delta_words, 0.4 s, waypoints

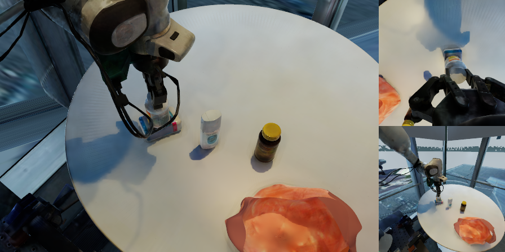R -78 648 534, 0 100 -1, -33 1 95, 40. Camera 776, 0 82 57, 100 0 0

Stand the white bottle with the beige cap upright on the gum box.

R down 3 away 2 tipaway 1 open 22
